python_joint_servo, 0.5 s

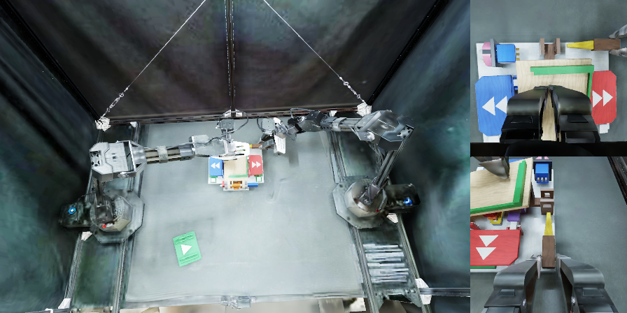R joints -51 13 34 77 33 -112, 256 -107 44, 2 70 -71, 100 -4 0, 16. L joints 17 24 -1 22 55 -82, 199 11 84, 36 -15 -92, -7 -99 14, 0. Camera -269 8 1036, 44 -1 -90, -5 -100 -2
right.servo_j([-0.884, 0.234, 0.593, 1.342, 0.572, -1.950])
right.gripper.move(0.016)
left.servo_j([0.303, 0.415, -0.014, 0.387, 0.954, -1.434])
left.gripper.move(0.000)

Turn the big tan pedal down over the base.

right.servo_j([-0.873, 0.240, 0.583, 1.342, 0.566, -1.937])
right.gripper.move(0.000)
left.servo_j([0.309, 0.424, -0.017, 0.387, 0.957, -1.429])
